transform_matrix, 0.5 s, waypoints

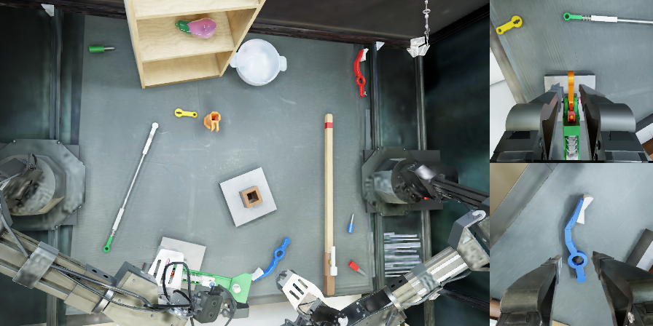R -237 -99 80, 14 23 -96, 68 69 26, 32. L -179 219 162, 6 13 -99, 96 -29 2, 17. Camera -4 200 850, 6 -26 -96, -1 -97 26
right matrix: -0.720 0.678 0.144 -0.237 0.691 0.686 0.226 -0.099 0.055 0.263 -0.963 0.080; gripper: 0.032
left matrix: 0.283 0.957 0.063 -0.179 0.949 -0.289 0.127 0.219 0.140 0.024 -0.990 0.162; gripper: 0.017

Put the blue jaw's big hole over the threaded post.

right matrix: -0.727 0.663 0.179 -0.236 0.687 0.694 0.215 -0.098 0.018 0.280 -0.960 0.069
left matrix: 0.283 0.958 0.054 -0.179 0.950 -0.287 0.122 0.219 0.132 0.017 -0.991 0.164
